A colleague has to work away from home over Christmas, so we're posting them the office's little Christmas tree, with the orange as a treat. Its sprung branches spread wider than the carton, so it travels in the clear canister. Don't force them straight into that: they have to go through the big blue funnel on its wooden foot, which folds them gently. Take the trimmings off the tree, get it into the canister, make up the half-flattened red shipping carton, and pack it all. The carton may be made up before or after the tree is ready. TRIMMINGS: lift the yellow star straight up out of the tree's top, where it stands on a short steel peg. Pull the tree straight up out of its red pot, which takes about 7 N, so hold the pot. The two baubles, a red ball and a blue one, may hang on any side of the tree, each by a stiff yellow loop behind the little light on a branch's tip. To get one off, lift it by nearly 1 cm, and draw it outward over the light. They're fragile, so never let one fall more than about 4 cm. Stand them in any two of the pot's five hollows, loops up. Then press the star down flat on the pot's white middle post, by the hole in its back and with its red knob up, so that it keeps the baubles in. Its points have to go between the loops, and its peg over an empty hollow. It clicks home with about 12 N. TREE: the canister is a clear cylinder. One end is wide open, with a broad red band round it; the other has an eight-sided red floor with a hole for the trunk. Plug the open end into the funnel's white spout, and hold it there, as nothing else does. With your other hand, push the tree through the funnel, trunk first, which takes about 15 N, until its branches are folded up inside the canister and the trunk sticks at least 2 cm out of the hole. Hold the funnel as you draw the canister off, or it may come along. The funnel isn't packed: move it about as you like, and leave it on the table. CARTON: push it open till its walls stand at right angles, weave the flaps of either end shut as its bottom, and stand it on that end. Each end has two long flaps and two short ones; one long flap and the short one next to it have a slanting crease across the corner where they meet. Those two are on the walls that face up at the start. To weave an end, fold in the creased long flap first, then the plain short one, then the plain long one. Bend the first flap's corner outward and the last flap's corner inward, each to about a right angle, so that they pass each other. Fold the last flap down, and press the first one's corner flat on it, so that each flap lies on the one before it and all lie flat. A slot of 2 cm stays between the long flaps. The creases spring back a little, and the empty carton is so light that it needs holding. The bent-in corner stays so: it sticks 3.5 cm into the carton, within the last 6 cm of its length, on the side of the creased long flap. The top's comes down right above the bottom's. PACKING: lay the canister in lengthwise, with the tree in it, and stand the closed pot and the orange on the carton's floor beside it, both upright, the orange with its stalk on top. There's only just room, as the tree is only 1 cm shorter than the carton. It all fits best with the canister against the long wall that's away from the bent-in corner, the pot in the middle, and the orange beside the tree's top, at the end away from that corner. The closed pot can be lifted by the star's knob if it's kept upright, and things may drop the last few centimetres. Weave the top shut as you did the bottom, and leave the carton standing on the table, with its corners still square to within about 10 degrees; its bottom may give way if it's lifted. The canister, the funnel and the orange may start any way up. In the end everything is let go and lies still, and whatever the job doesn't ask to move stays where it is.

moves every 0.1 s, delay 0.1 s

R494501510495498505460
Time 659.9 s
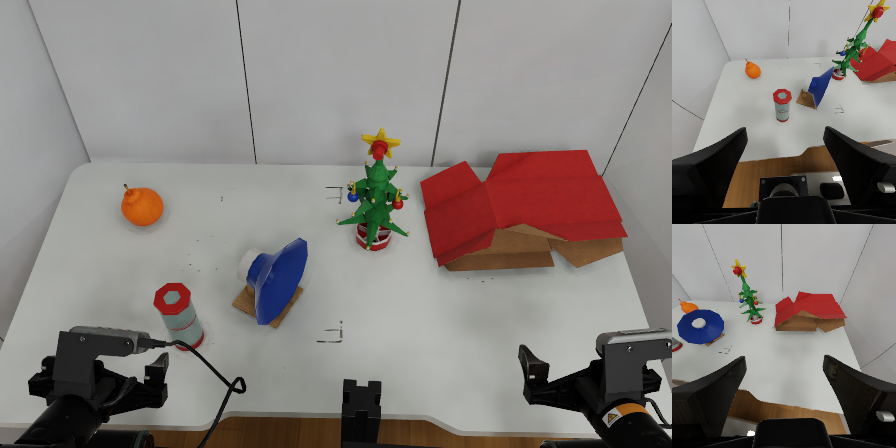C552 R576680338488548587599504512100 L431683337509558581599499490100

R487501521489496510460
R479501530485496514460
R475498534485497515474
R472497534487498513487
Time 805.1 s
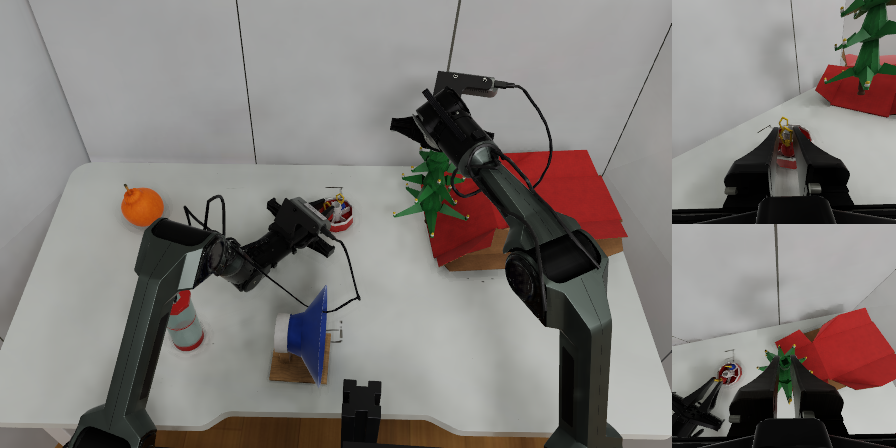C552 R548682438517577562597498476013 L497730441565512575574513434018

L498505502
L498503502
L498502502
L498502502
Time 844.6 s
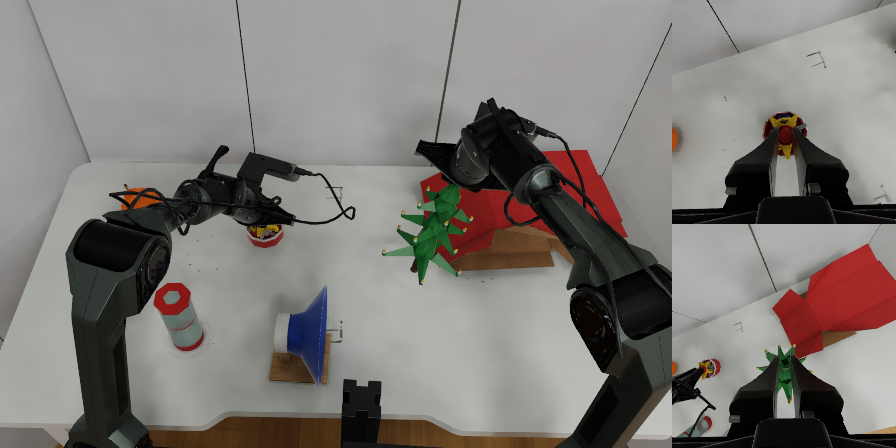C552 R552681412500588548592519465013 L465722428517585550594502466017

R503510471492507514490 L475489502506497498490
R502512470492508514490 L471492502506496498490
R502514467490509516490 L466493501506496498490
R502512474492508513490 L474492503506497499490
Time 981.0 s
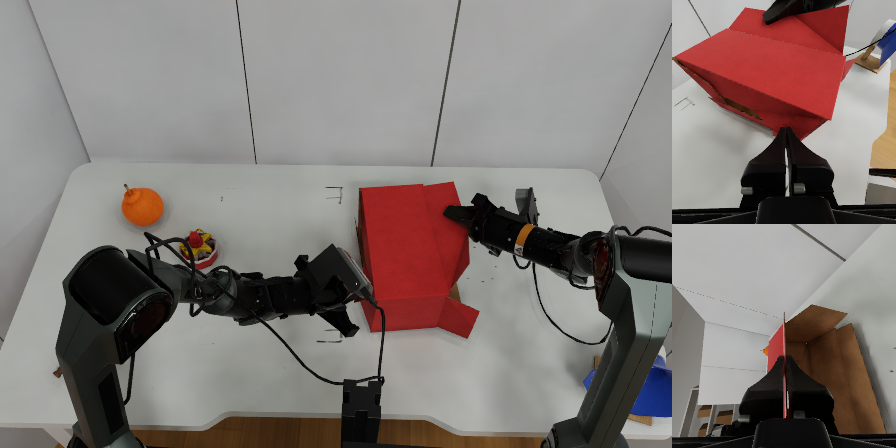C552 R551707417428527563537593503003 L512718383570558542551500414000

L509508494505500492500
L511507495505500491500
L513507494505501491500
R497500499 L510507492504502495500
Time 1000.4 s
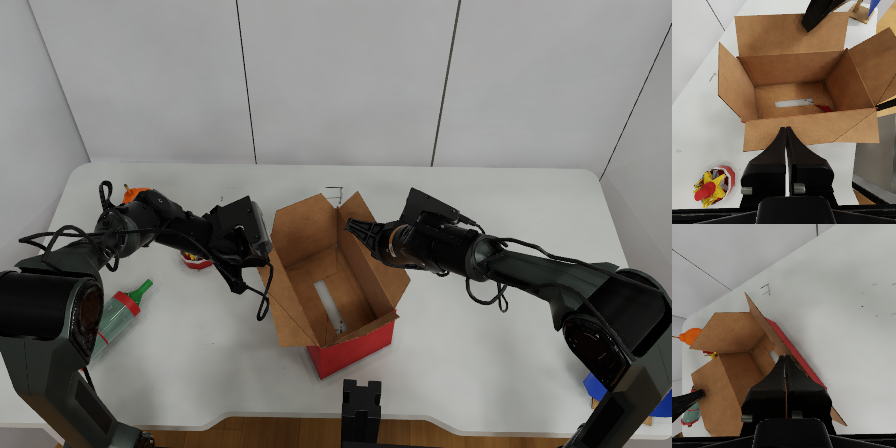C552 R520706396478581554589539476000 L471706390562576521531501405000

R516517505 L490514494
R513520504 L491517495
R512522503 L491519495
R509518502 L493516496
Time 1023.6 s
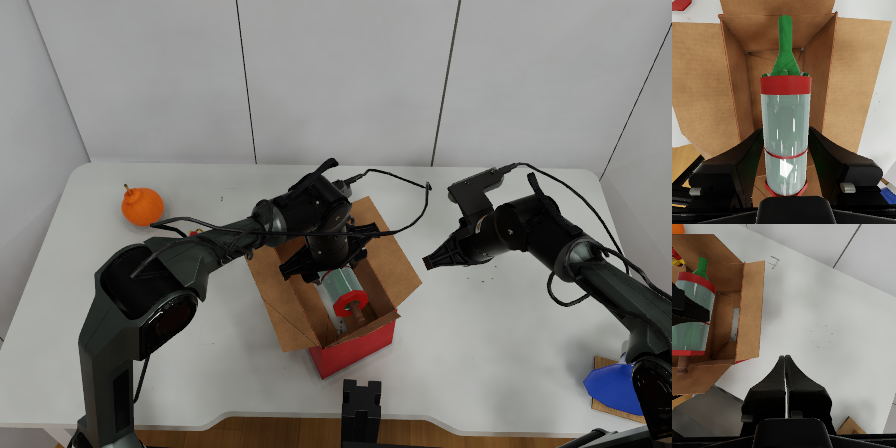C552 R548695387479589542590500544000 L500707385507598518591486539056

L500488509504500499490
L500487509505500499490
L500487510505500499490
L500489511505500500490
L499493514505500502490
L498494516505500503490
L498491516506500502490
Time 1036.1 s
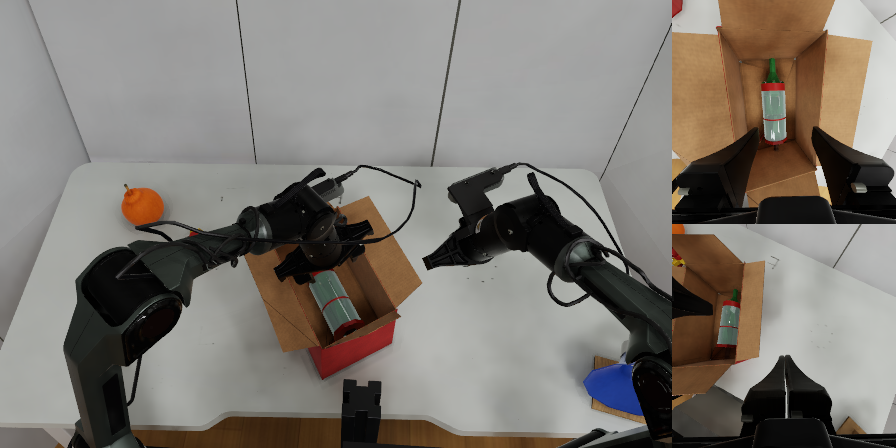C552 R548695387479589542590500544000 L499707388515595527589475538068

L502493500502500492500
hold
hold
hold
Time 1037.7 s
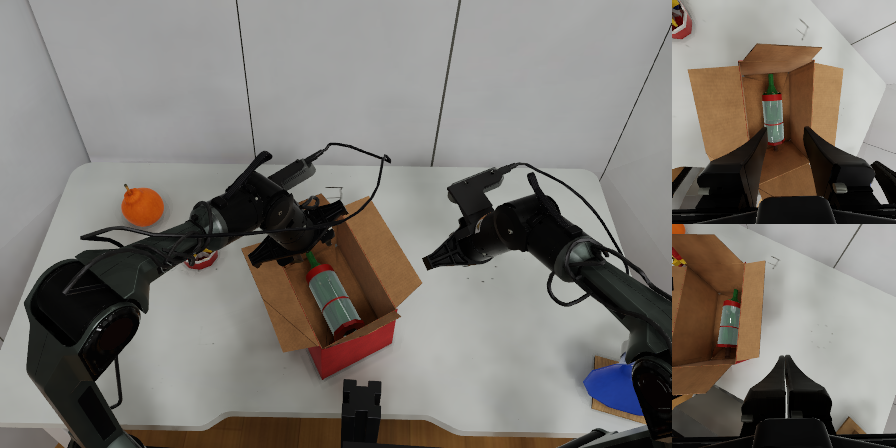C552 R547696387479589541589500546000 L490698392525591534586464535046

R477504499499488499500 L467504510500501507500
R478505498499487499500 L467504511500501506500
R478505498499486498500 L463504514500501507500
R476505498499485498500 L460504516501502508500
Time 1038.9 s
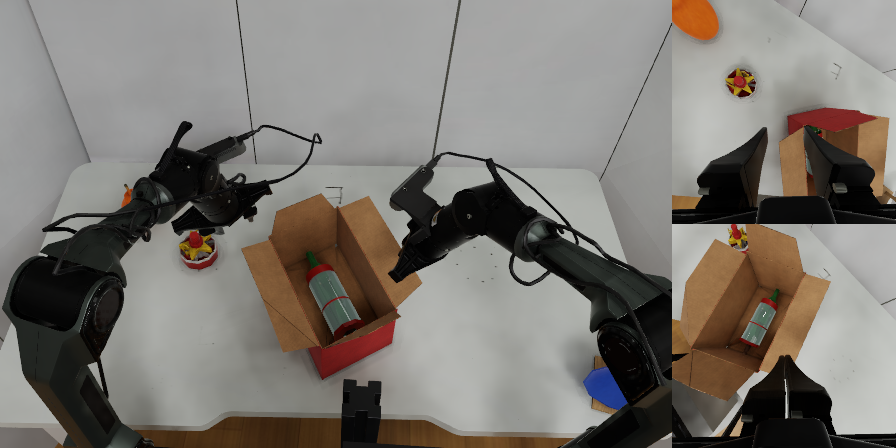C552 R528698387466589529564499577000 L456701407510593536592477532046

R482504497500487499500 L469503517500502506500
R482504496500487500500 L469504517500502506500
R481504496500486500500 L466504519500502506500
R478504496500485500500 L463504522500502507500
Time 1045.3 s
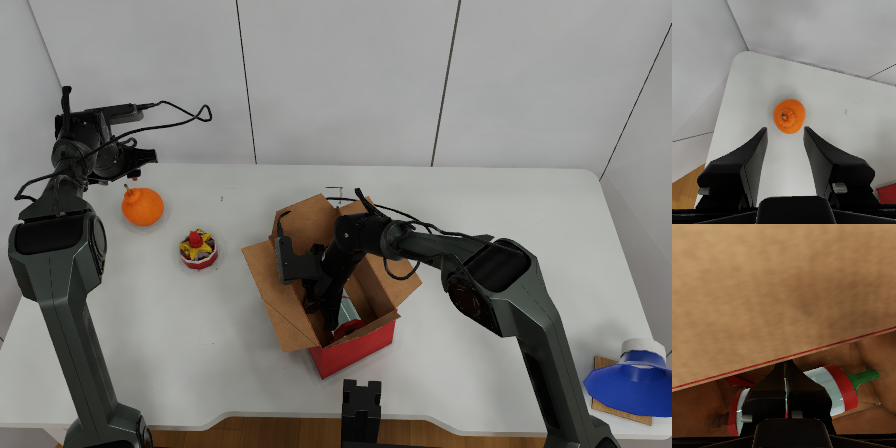C552 R488736384462592494484500599000 L398709441490590542597500522046

R501502498
hold
hold
hold
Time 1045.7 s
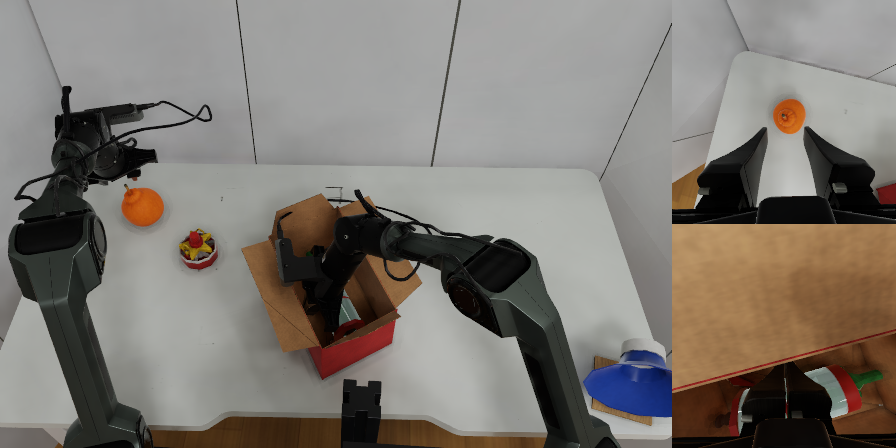C552 R488737383463593493483500599000 L398709441490590542597500522046

hold
R504502503500500498500
R508503505501500497500
R512503507501501496500
R515501509501502496500
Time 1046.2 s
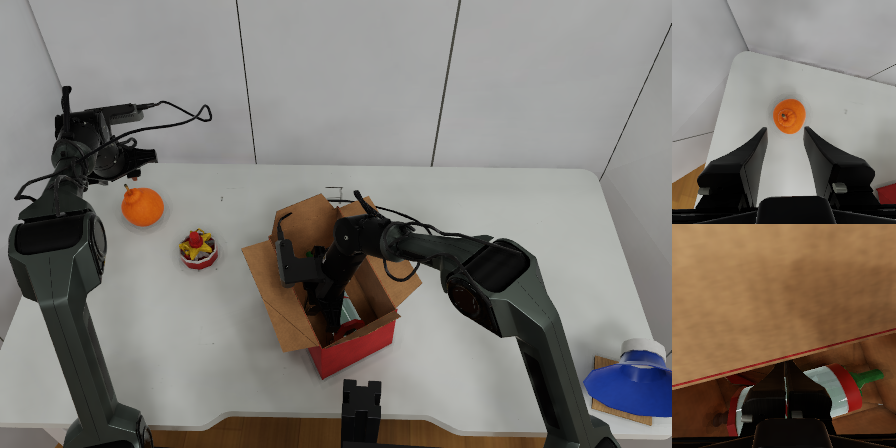C552 R489738384465593494482499598000 L398709441490590542597500522046

R516500510501502496500
R518500510501502496500
R522500512501503495500
R524500513501503494500
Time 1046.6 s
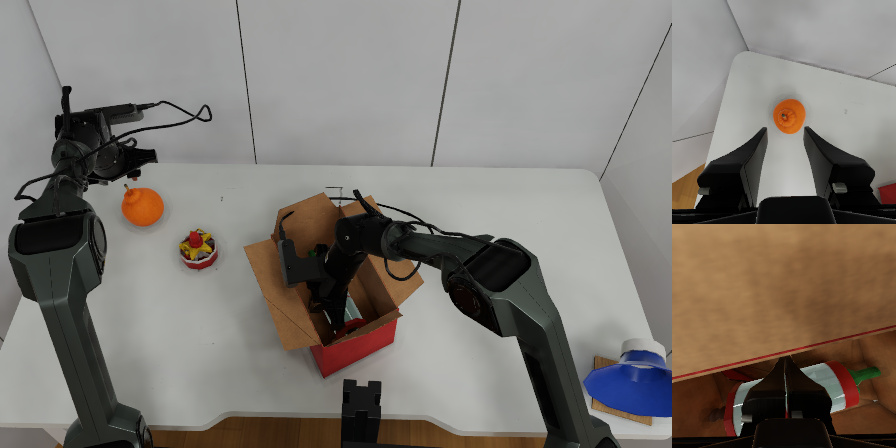C552 R491738385467594496481497598000 L398709441490590542597500522046

R524501512501503494500
R524501511500503494500
R519500508500503496500
R515500505499503497500
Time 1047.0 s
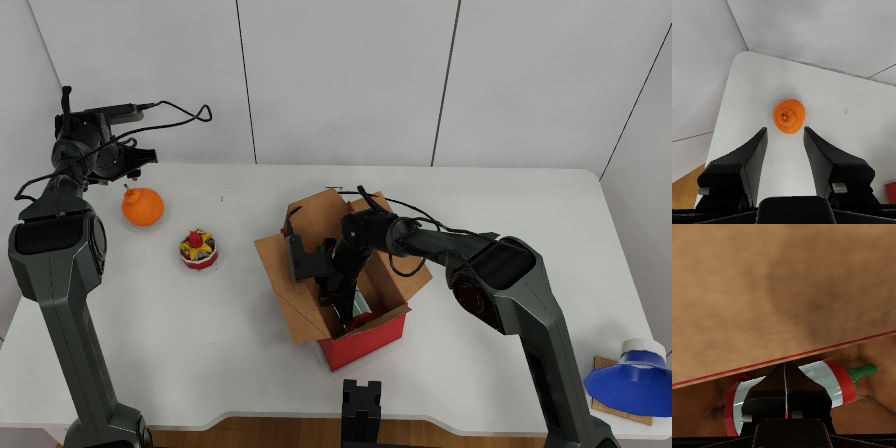C552 R496738389471596499482495598000 L398709441490590542597500522046

R505486500497502502500
R498473496495501507500
R495466494494500509500
R494457495496502512500
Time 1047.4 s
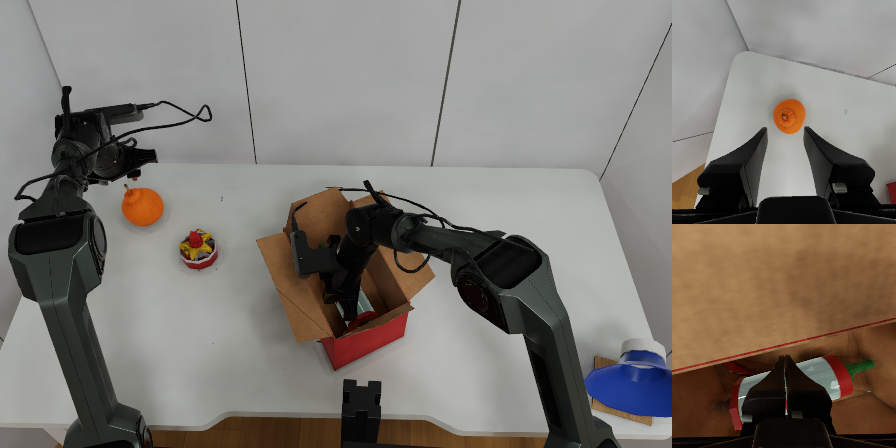C552 R497735388470595497482498598000 L398709441490590542597500522046

R495452497499504513500
R498450498501506512500
R506453500502508511500
R512455503503510510500
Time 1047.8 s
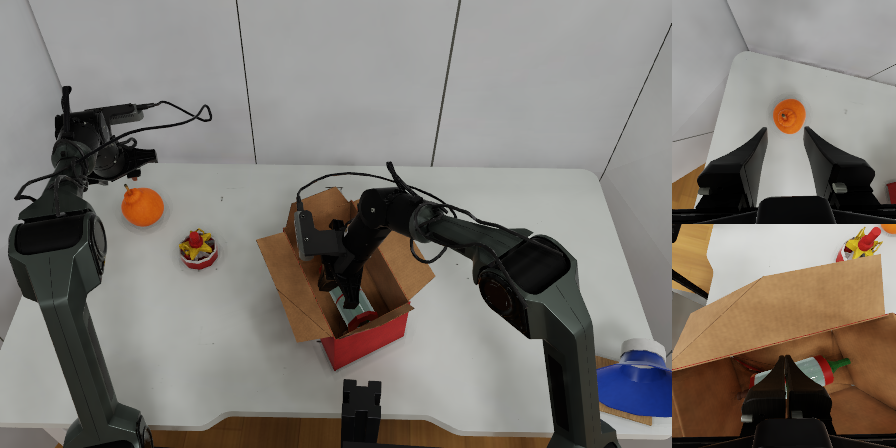C552 R496721387458591497486496599000 L398709441490590542597500522046

R515458505504511509500
R519459509505512508500
R523461510505513508500
R524463511504513507500
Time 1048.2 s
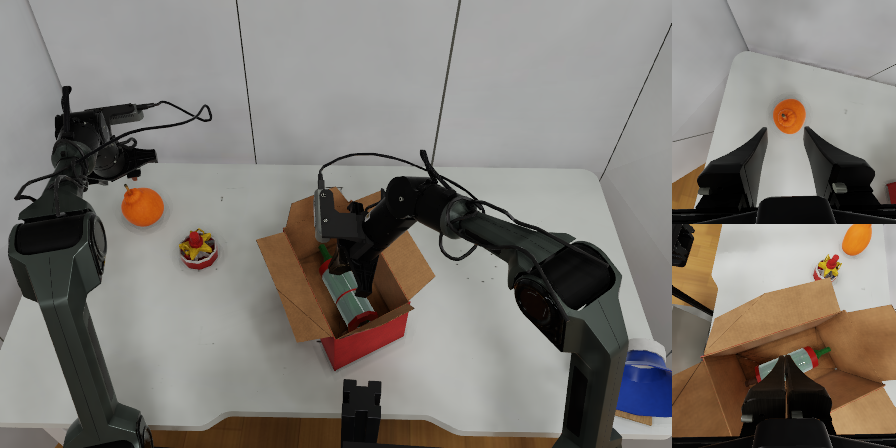C552 R500710388452588505494491599000 L398709441490590542597500522046

R531473510502516505500
R538482508500518504500
R537489506499518503500
R539490506498519502500
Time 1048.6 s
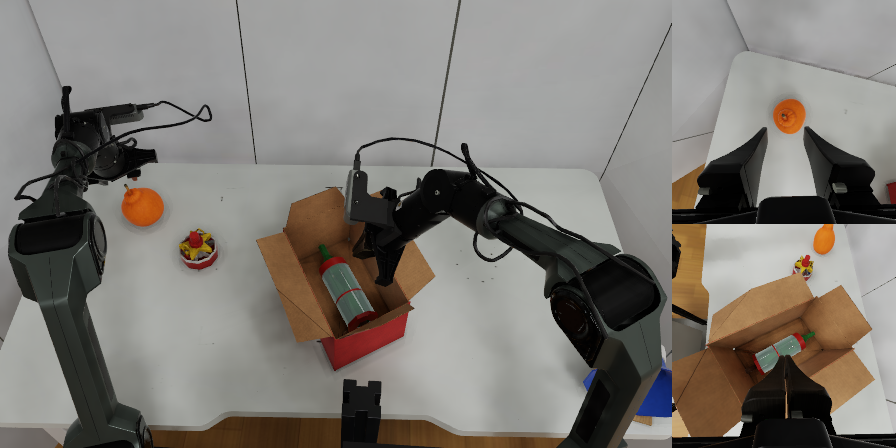C552 R510701390450585515509487599000 L398709441490590542597500522046

R541490507498519502500
R539490507499518502500
R540491507499518501500
R539491506499518501500
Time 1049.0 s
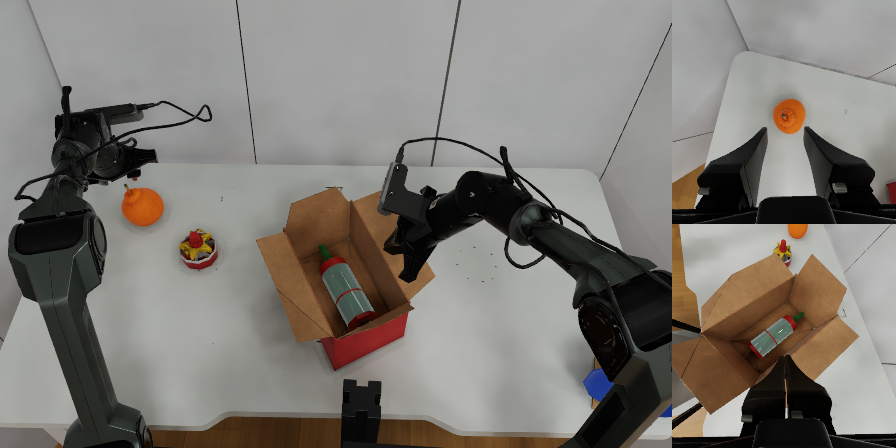C552 R524699392453585524529490595000 L398709441490590542597500522046

R538491506499517501500
R527493505500512501500
R522494504500510501500
R520494503500510501500
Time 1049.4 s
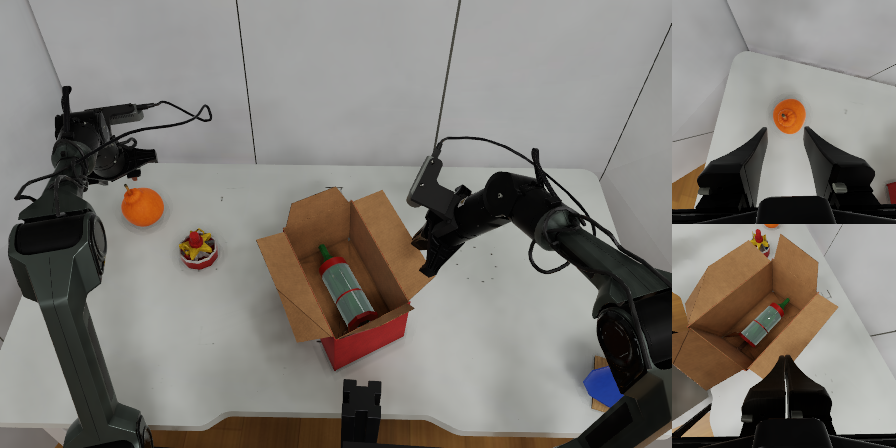C552 R535698393457585530543491590000 L398709441490590542597500522046

R520494504500510501500
R518494504500509501500
R515494504500507501500
R513494503500507501500
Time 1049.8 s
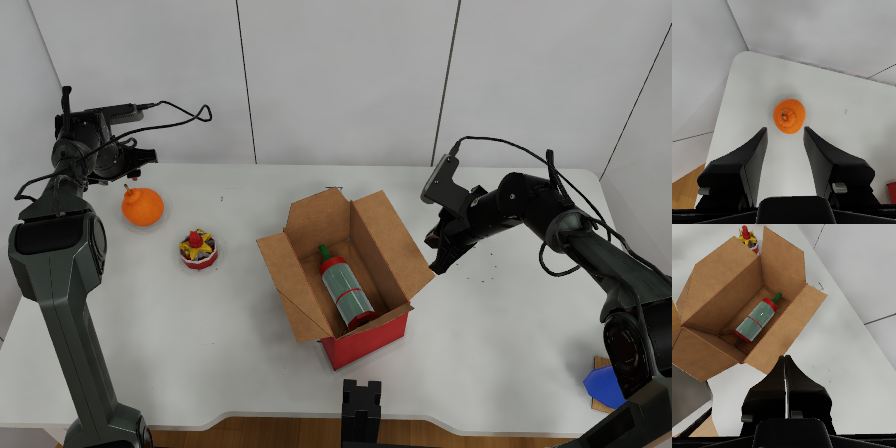C552 R540697394459585532550491586000 L398709441490590542597500522046

R512495502500506501500
R512495501500506501500
R512496501500506501500
R510496501500505501500
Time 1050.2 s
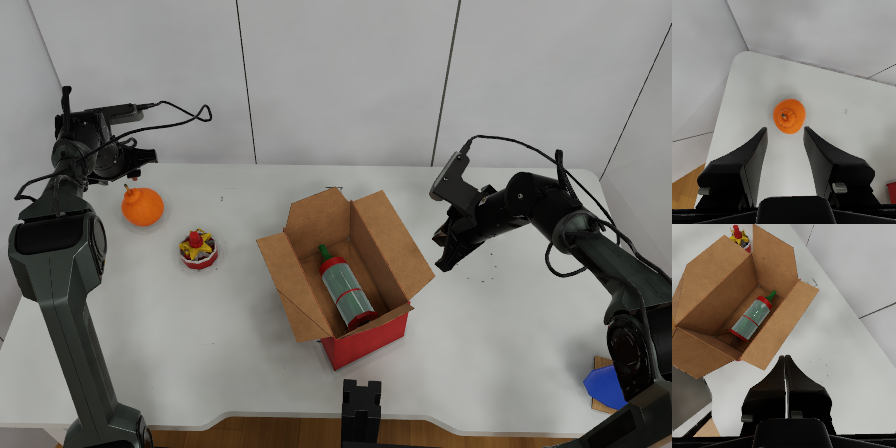C552 R543696394461585534554491584000 L398709441490590542597500522046

R507496501500504501500
R504496501
R503496501
R503496501
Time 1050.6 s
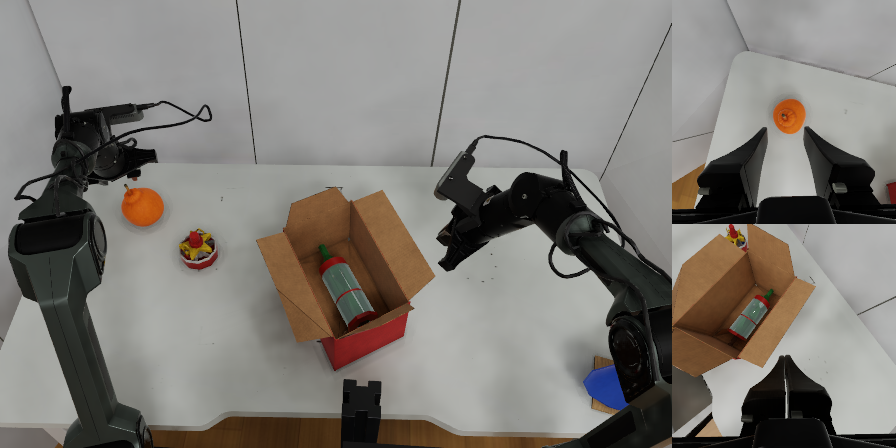C552 R545696394461585535556492582000 L398709441490590542597500522046

R503496501
R503496501
R503496501
R502496500
R501497500
hold
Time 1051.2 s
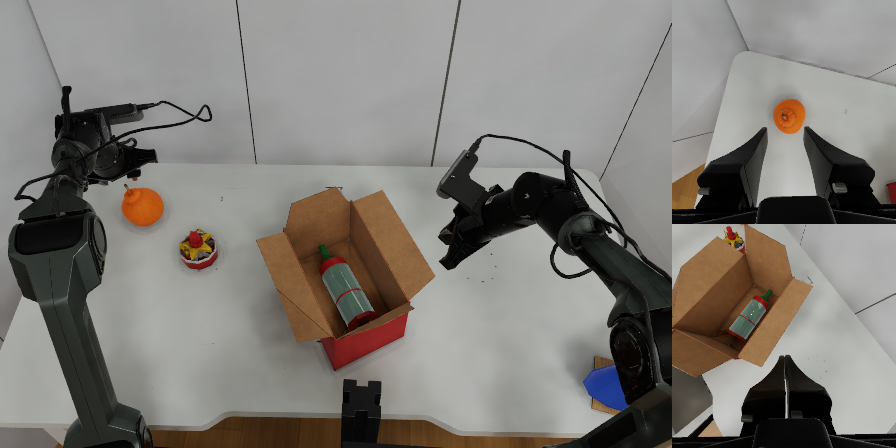C552 R545696395462585536557492581000 L398709441490590542597500522046

hold
hold
R500501501504497497535 L514498495499505500460
R499503502507495493535 L528497489498510501460
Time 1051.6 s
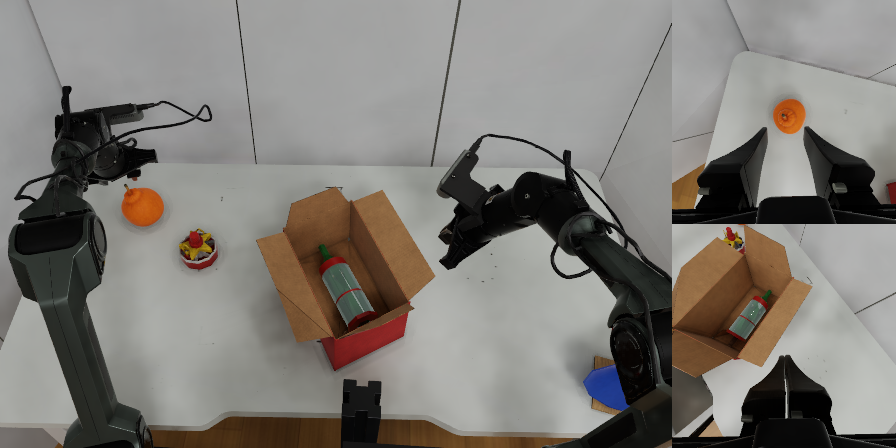C552 R545695395462585536558492581005 L399709441490590542598500522039

R499504503510493491525 L538496485498514502469
R498504503511492490506 L543494483498516502489
R499504503512491490500 L543493483499516502500
R498503504512491490500 L543493484499516502500
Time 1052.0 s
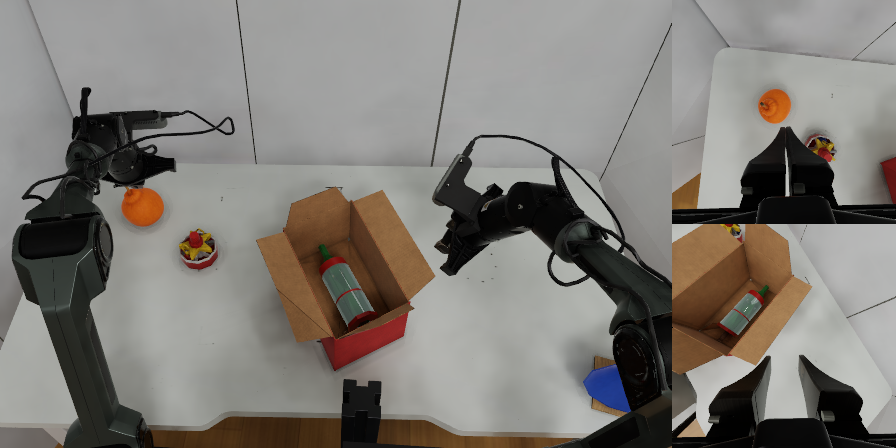C552 R546697395467585541552480583035 L410708436494592540600503508000

R498502503509493493500 L529495490500511501500
R498502503509493493500 L529495489501511501500
R499502503510492493500 L532495486500513501500
R498502503512491492500 L539495483500515501500
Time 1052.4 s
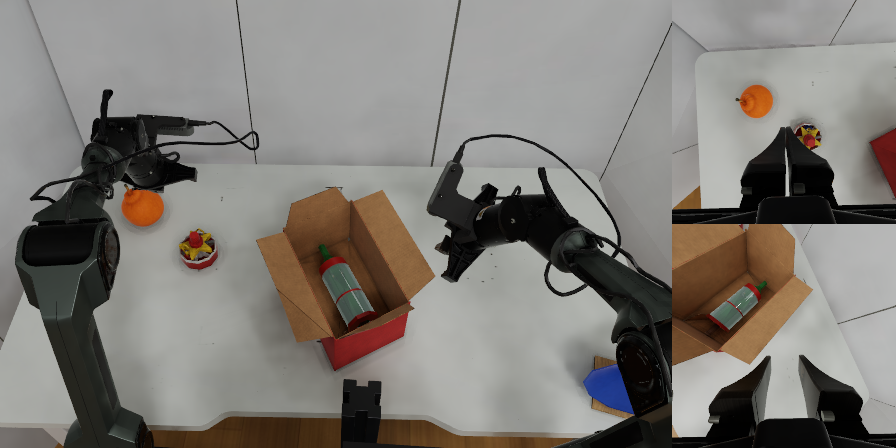C552 R546698396471583547544468584035 L421707432498592539600505494000

R499501502509493493500 L530495489501511500500
R498500502509493493500 L530496487501511500500
R498500502510492493500 L533496485501512501500
R498501502511490492500 L539495482501515501500
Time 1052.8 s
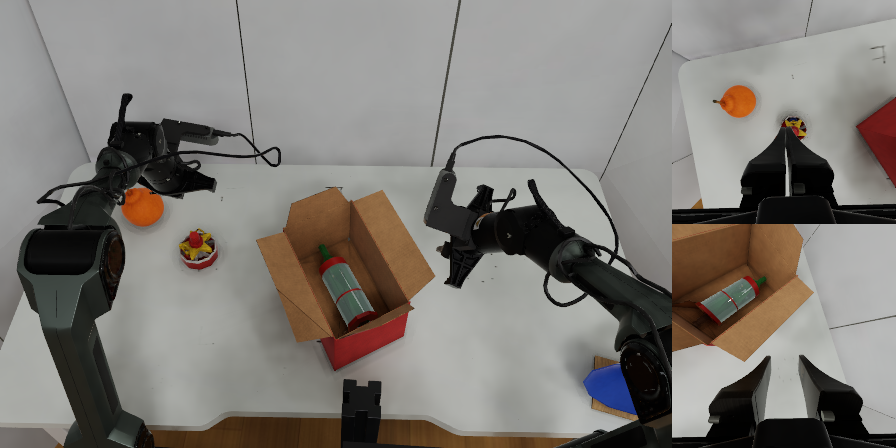C552 R547699396474581553534456583035 L431706427502592538598506481000

R498501502509493494500 L529496488501511501500
R498500503509492494500 L528496488501511500500
R498501502510491493500 L531496485501513500500
R498501502511490492500 L538496481501515501500
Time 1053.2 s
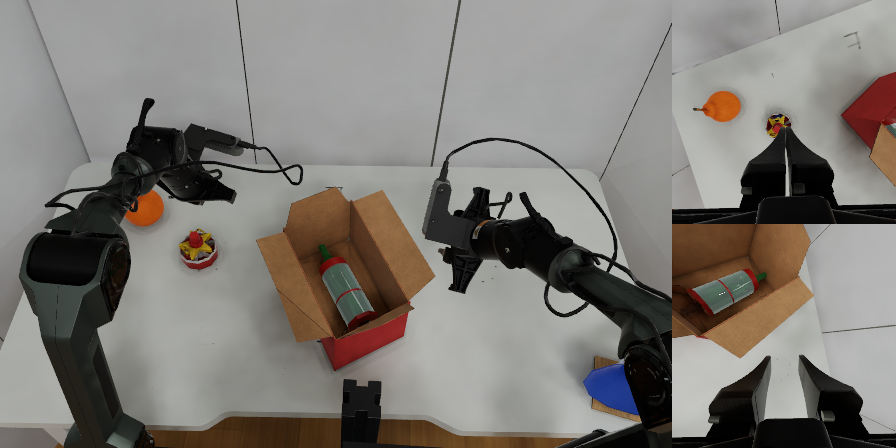C552 R547699396475578558524447581035 L441705423506593537594507467000

R497501502512489492500 L542495479501516501500
R497500502512489492500 L542495479501516500500
R497500502513488492500 L540495479501516500500
R497500502513488492500 L539496478501517501500
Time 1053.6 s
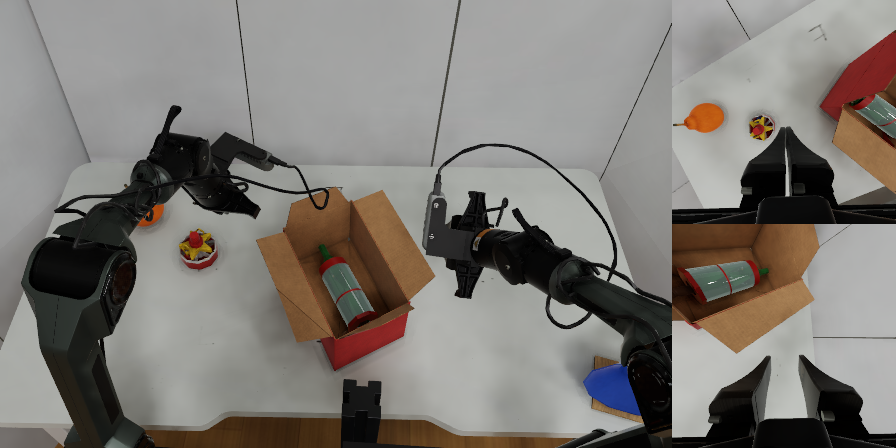C552 R548700397476573564511436576035 L455703416511593536587509451000

R497500502512488492500 L539497477501517501500
R497500502512488492500 L538497477501516500500
R497500502512488492500 L538497476501516500500
R498501502512487493500 L539497475501516500500
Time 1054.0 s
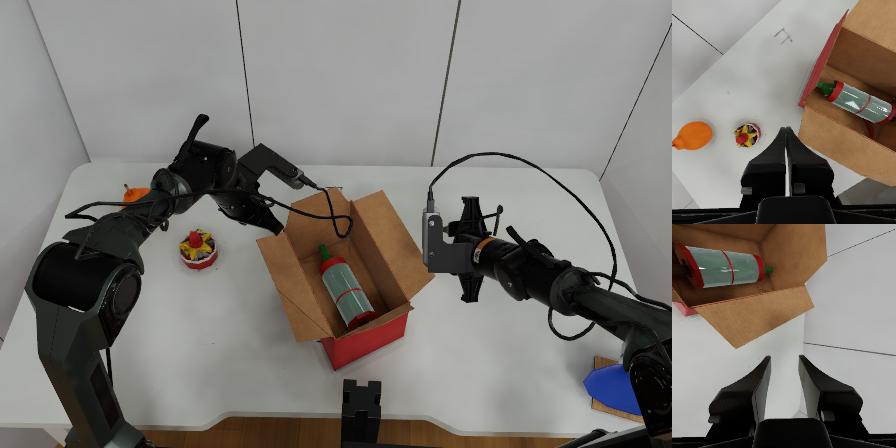C552 R547701397474568569497428570035 L466702411515593534577510437000

R499501502512488493500 L538497476501516500500
R498501502511487493500 L538497475501516500500
R498501502511487493500 L537497474501516500500
R497503502510487494500 L537497474501516500500
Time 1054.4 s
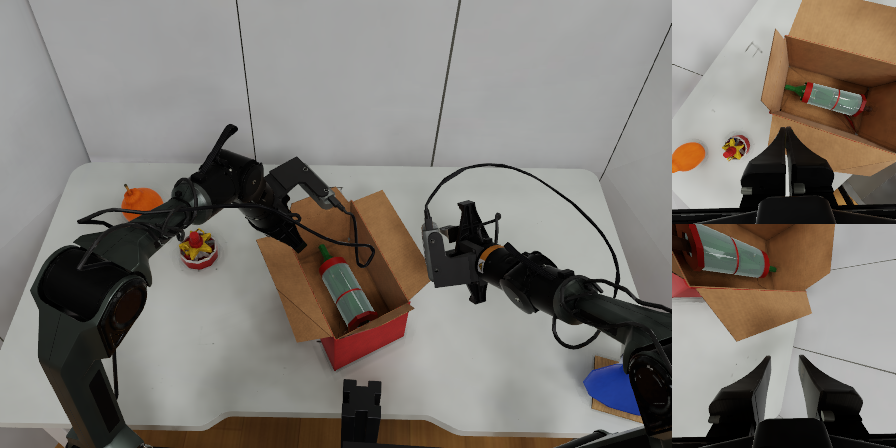C552 R547701397470561573483421559035 L479701404521592532565512425000

R497505501510487495500 L537497473501516500500
R496506501510486495500 L536498473501516500500
R496506501509486495500 L534497475501515500500
R495507501510483496500 L527507479499511502500
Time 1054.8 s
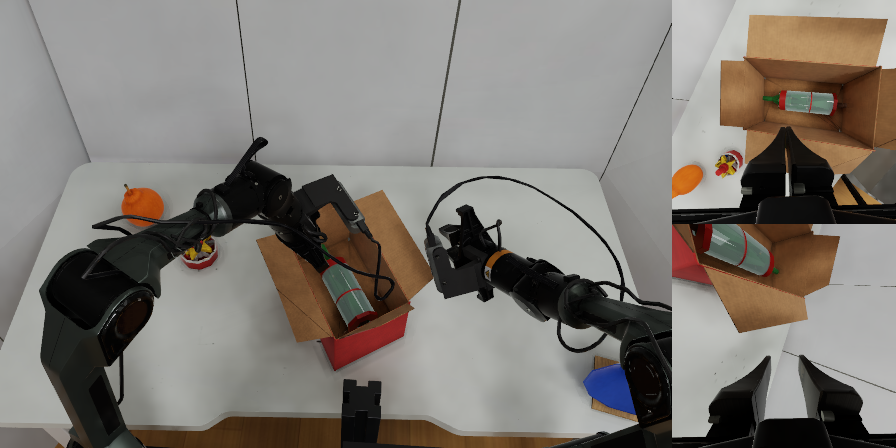C552 R548702398463554576469416544035 L493700395526592529548514413000

R494509501510480496500 L522517483496508505500
R491509501510477497500 L512525489494504508500
R489509500510476498500 L504529494493501510500
R487508501510475501500 L499526498494499509500
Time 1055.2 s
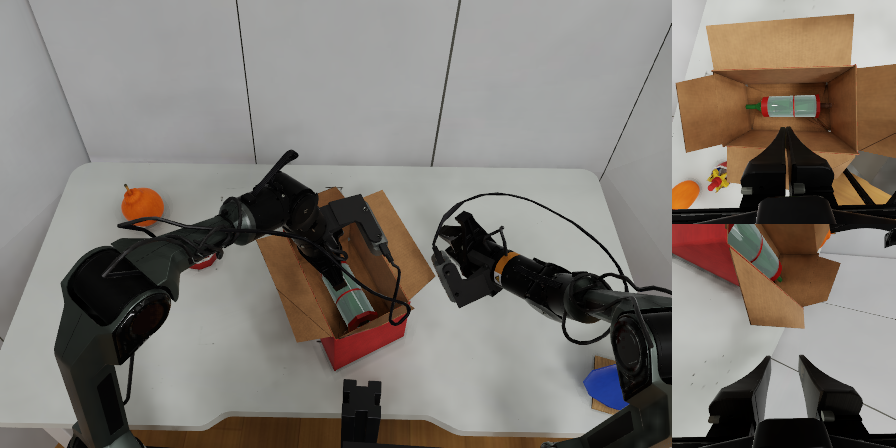C552 R547703399452548574459414530035 L500704389525594524539512409000

R487506503510475503500 L498522499495499508500
R485504505509475504500 L498513499497499505500
R483504505508475505500 L498506499
R480504506508476506500 L499502499
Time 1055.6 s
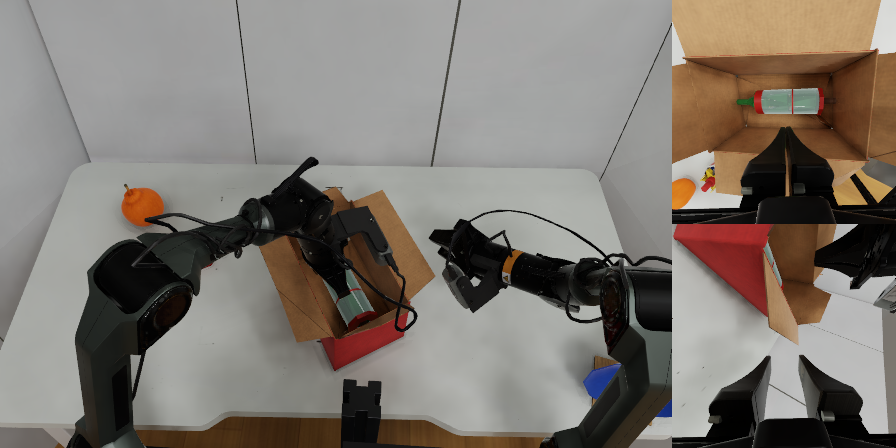C552 R544707400431540560455411507035 L500712389516597518539511408000

R479505506509477506500
R477505506507480505500
R477506507505484504500
R483504504503490503500
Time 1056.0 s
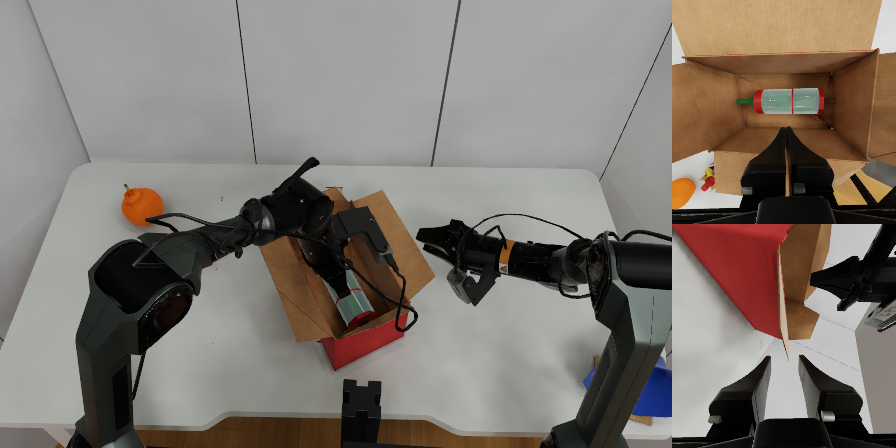C552 R538709403417532546460409490035 L500712389516597518539511409000

R483504504501494502500
R483503504501496501500
R483503505
R488503504
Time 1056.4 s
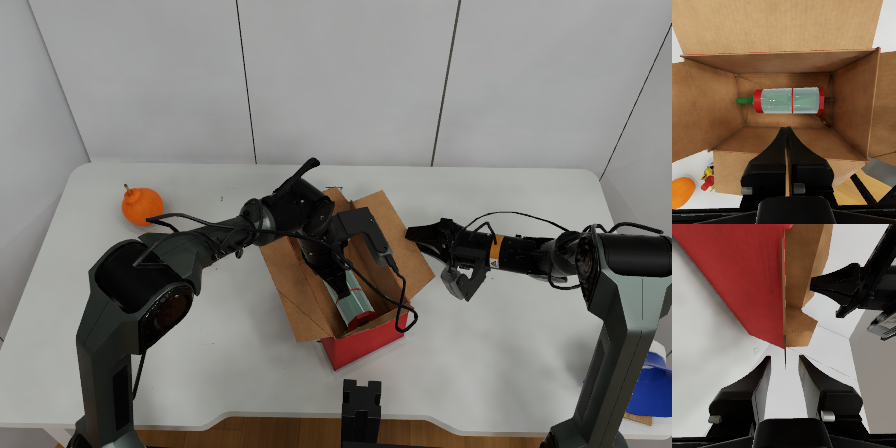C552 R533710404413530540461409485035 L499712389516597518539511409000

R491504505
R492505506
R491505506
R490505506
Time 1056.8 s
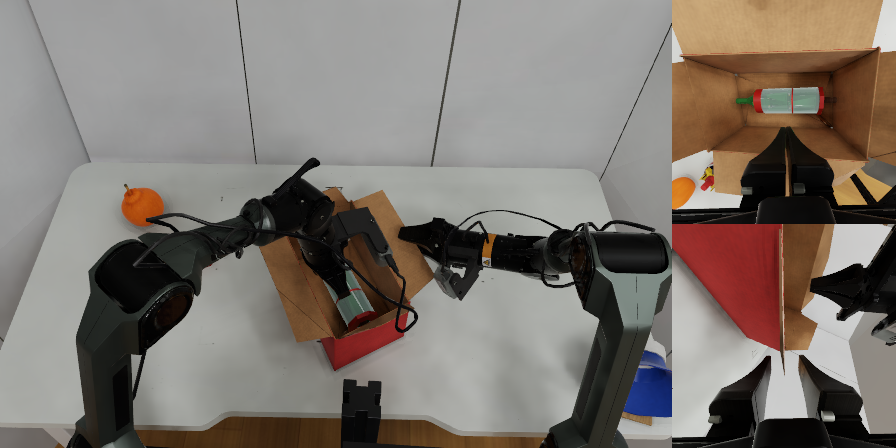C552 R530710405413530539462409485035 L499712389516597518539511409000

R490504506
R492503506
R494503505
R496503503
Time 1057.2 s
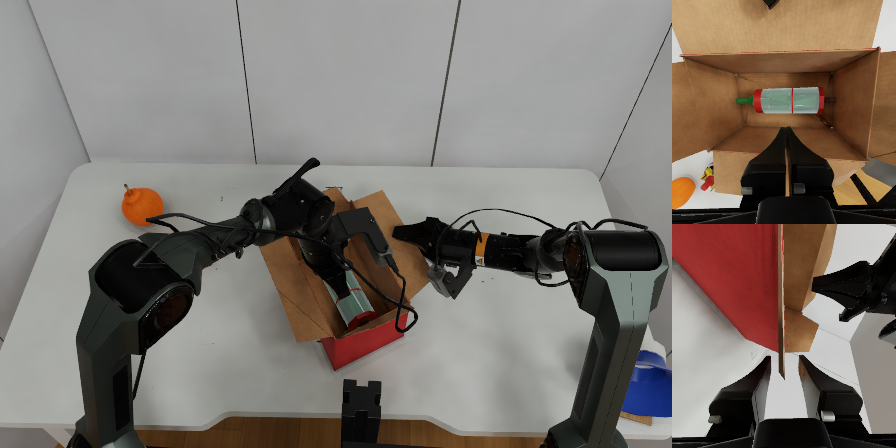C552 R528711406413530539462409485035 L499712389516597518539511409000

R497502503
R498502502
R498502502
R498502502
R498502502
R498502502
R498502502
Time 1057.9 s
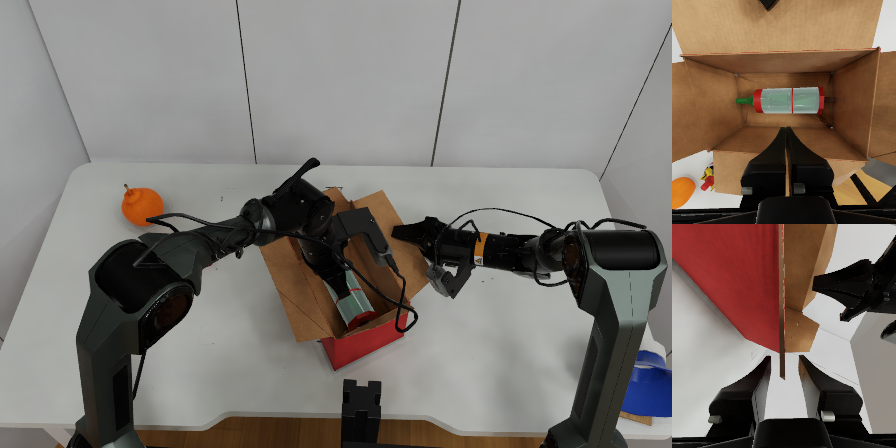C552 R528711406413530539462409485035 L499712389516597518539511409000

R498501502
hold
hold
hold
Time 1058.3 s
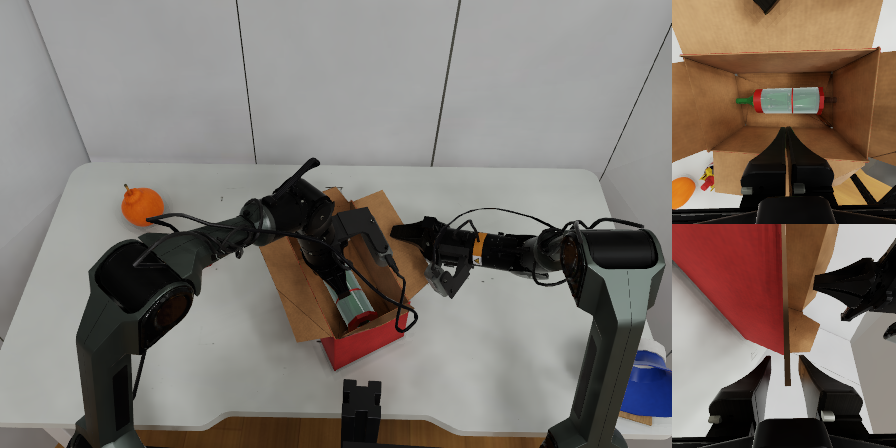C552 R527712407413530540462409485035 L499712389516597518539511409000

R500500500500500501465
R500500500500500501465
R500500500500500500480
hold
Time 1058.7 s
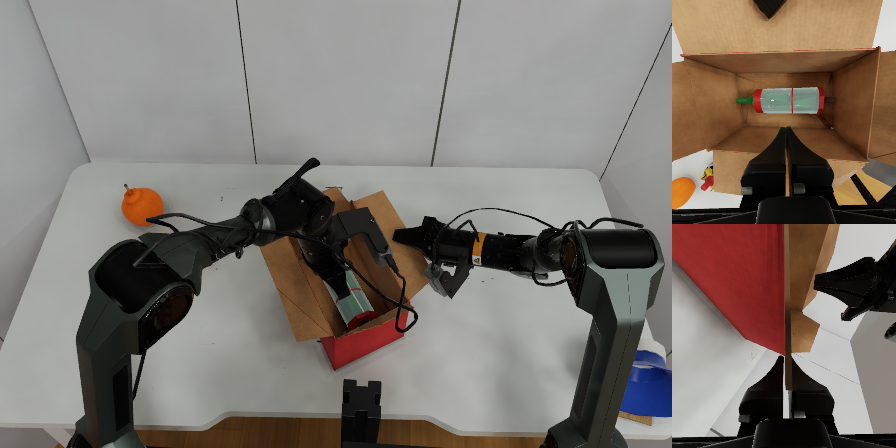C552 R527712407413530540462409485003 L499712389516597518539511409000

hold
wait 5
L499513501497500503500
L498525502494500507500
L497533502493499510500
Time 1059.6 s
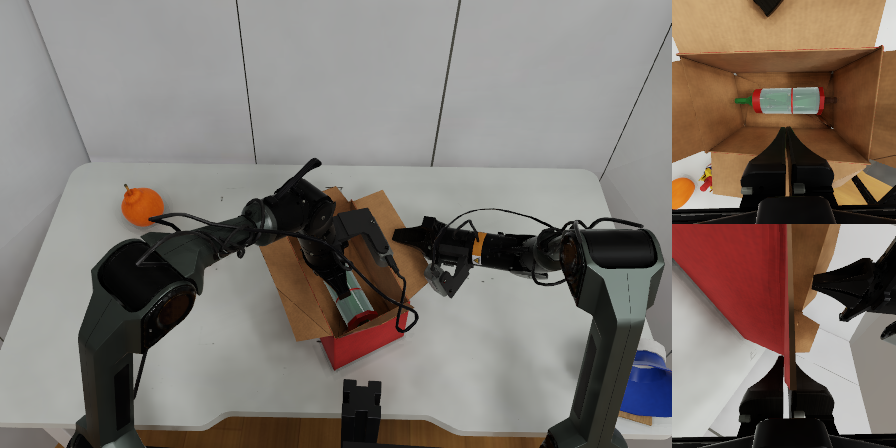C552 R527712407413529540462409484003 L499714389514598516539510408000

L496535501493499511500
L498528501495499508500
L499522500497499505500
L500517500498500503500
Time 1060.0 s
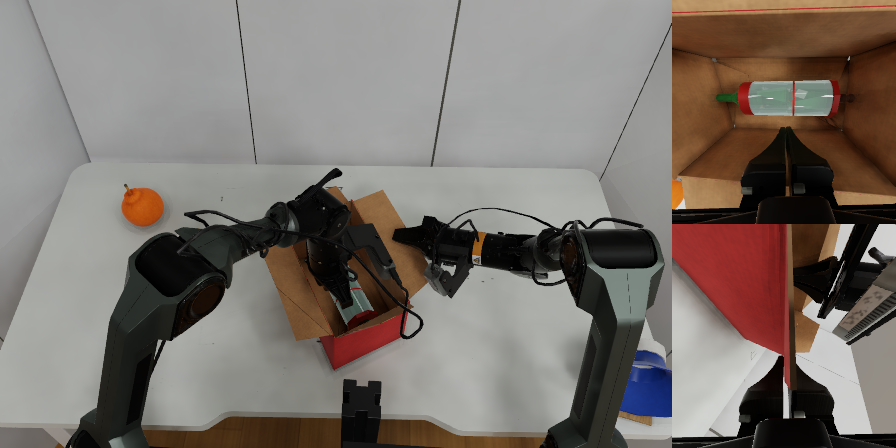C552 R527712407413529540462409485003 L498725389503600509539507408000

L500516501
L501516501500500502500
L502516502
L506513504502500496500
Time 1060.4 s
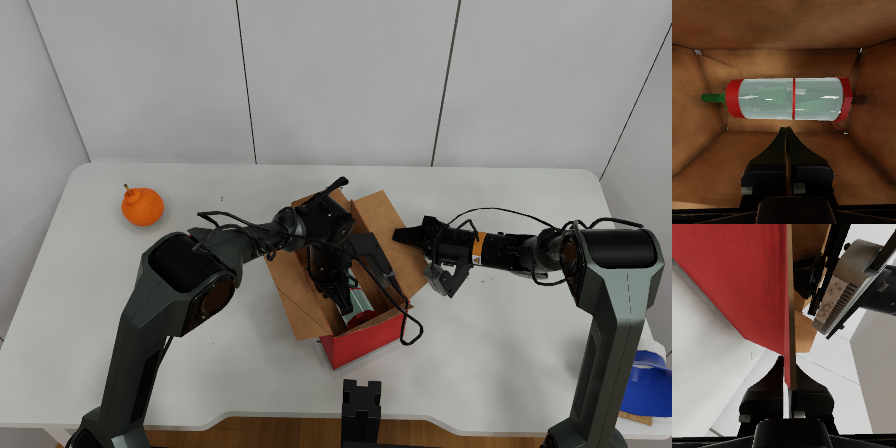C552 R527712407413529540462409485003 L498731389499600507539507408000

L509510506504501490500
L511508507506502487500
L513506507507502484500
L516502509508501483500
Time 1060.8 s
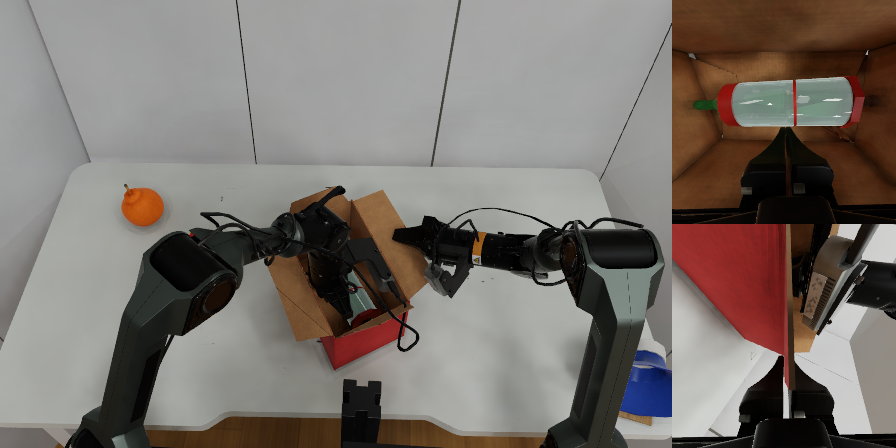C552 R527712407413529540462409485003 L499735390506599510539507408000

L518500510508501483500
L518498511508501484500
L517497511507501485500
L515497511507500486500
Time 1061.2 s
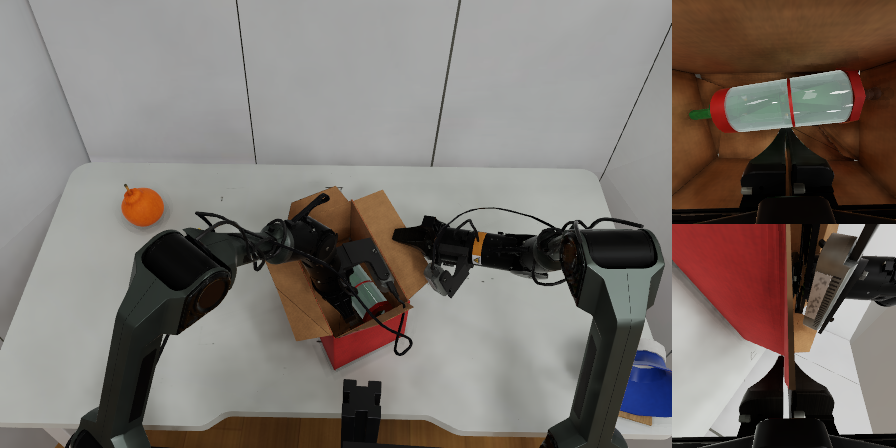C552 R527712407413529540462409485003 L504737392522596516538506408000

L513497510507500486500
L509496509506500490500
L507494507505500493500
L498483502502499499500
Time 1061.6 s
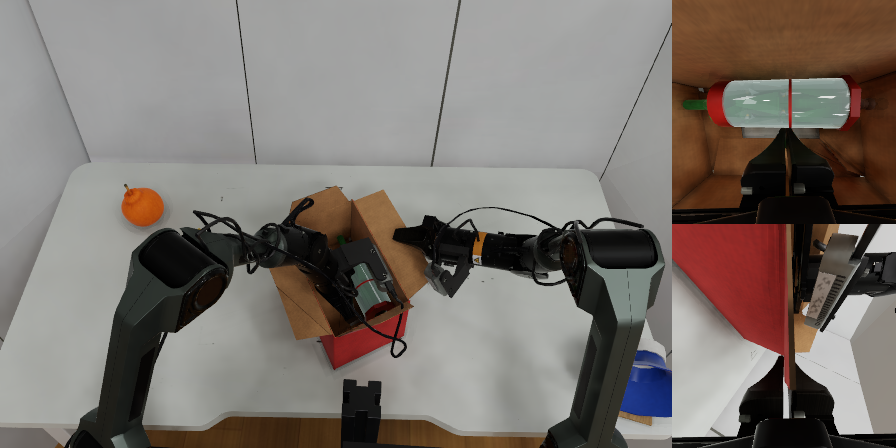C552 R527712407413529540462409485003 L507738393532593519537506407000

L491474499500498504500
L488464497499498507500
L487460495498499509500
L489459494499499507500
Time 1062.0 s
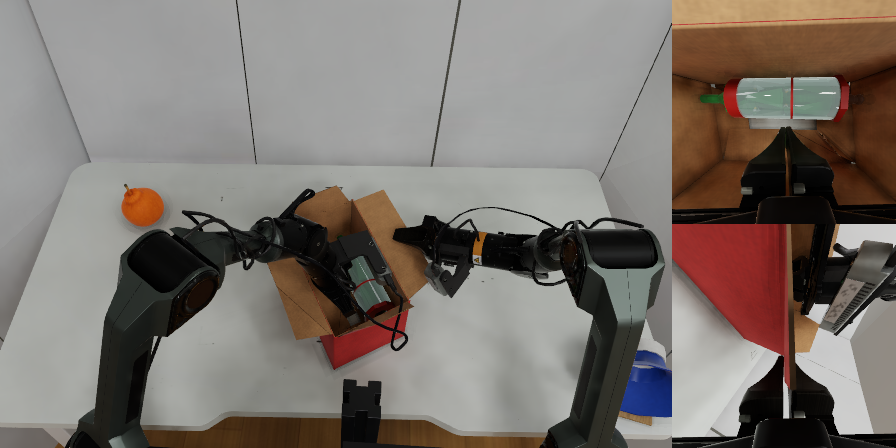C552 R527712407413529540462409485003 L504731393527594518538507408000

L491459495500499504500
L492459495502500502500
L493458496503500501500
L493459496504500499500
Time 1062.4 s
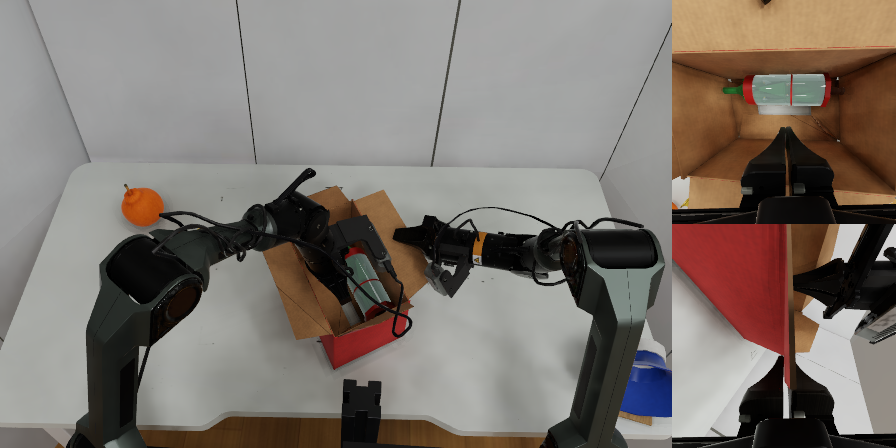C552 R527712407413529540462409485003 L502721391522596518539508408000

L493460496505500497500
L495473498504500497500
L497485499503500498500
L497495499
